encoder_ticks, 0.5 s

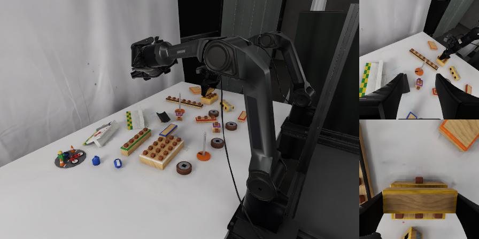R joints -5 126 -93 1 49 -4, 478 -343 60, 25 -1 -97, -5 -100 -1, 95. L joints -1 110 -90 -71 57 71, 470 97 275, 42 -80 -42, -76 -56 32, 48. Camera -47 715 497, 50 -73 -47, -83 -56 0
1992,3476,994,2060,2611,2003,95,2035,3302,1029,1240,2700,2858,48

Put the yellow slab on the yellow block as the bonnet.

1996,3485,1006,2059,2587,2007,54,2035,3302,1029,1240,2700,2858,49
